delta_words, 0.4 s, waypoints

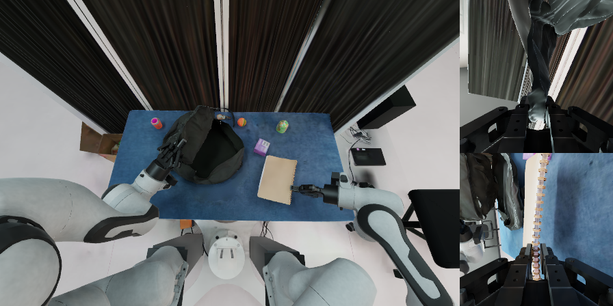R 291 738 124, -86 46 23, 44 89 -11, 10. L -178 592 272, 60 -23 76, -72 25 65, 11. Camera 848, 1 93 36, 100 -1 0

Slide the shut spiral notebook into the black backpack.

R right 4 up 8 away 2 tipleft 1 close 10 L right 0 tipaway 0 close 11
